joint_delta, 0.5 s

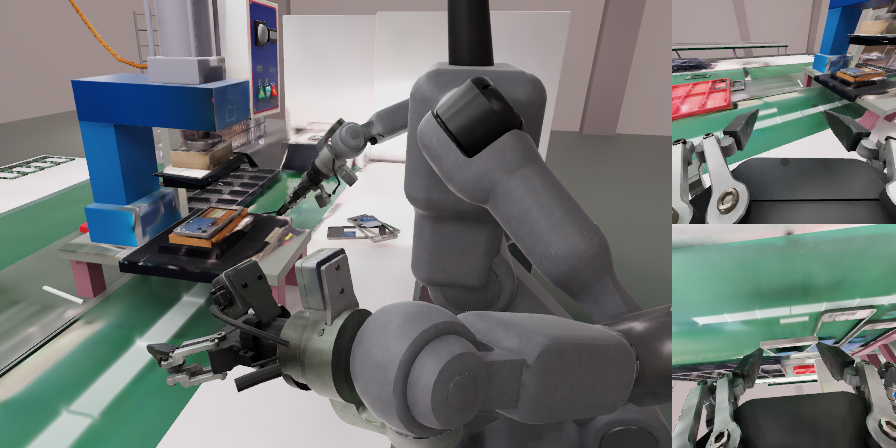R joints -59 6 4 124 -79 21 -41, 470 -336 44, 67 0 -74, -1 100 -1, 77. L joints 105 -65 -99 -116 -39 22 65, 300 464 203, 90 -35 -27, -37 -93 -2, 88. Camera 34 862 511, 21 -91 -37, -97 -23 1

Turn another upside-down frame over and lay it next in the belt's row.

R561565459454518589477511
